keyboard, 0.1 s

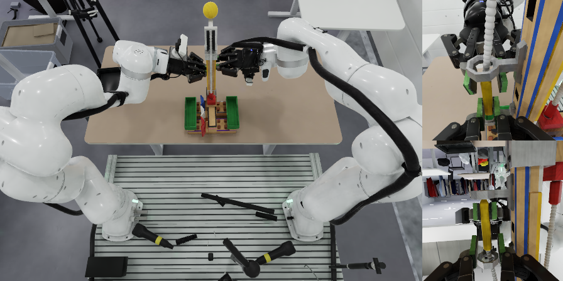R 1 716 634, -98 18 -2, 2 0 -100, 26. L -9 762 636, 94 34 2, 1 1 -100, 12. Camera 1043, -1 91 41, 100 1 0

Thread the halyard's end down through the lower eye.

R> a2 s1 x1 L> x12
